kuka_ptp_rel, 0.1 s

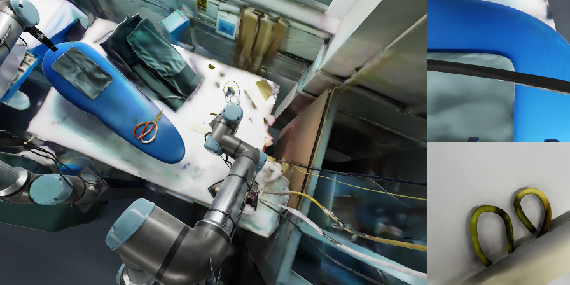R joints 98 -55 90 -125 -90 24, 635 -79 19, -1 0 -100, 27 96 -1, 40. L joints 127 -69 81 -101 -90 37, 425 791 219, 0 0 -100, 0 100 0, 50. Camera 385 -192 984, 18 15 -97, 62 -79 0

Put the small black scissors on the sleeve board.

R: PTP_REL {A1 0.00, A2 0.05, A3 0.05, A4 -0.10, A5 0.00, A6 0.00}
R: GRIP(40.4)
L: GRIP(50.2)
